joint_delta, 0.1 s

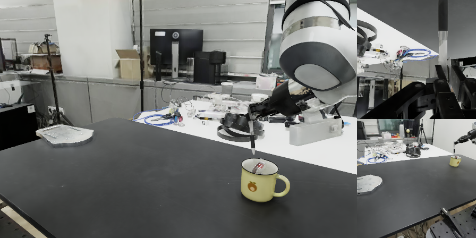R joints -68 51 38 -91 34 119 -120, 635 -259 213, 43 72 -54, -86 52 0, 13. Camera 2 -449 399, 79 53 -29, 56 -83 0

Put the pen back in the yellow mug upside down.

R511534486512492514484487
